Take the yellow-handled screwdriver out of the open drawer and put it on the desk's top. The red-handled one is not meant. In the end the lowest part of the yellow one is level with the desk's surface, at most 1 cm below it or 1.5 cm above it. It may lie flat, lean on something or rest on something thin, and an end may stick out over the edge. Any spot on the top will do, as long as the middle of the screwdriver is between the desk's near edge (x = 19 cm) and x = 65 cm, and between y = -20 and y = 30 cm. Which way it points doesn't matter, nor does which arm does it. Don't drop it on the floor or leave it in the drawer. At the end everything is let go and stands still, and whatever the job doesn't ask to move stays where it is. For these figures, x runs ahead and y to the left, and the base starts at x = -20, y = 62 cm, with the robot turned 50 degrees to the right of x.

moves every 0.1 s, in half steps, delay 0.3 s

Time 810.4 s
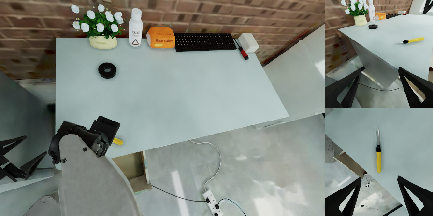C565 R481625268505598519532480593088e537577167 L423643265552537577583502444089e342660136 E500553

done
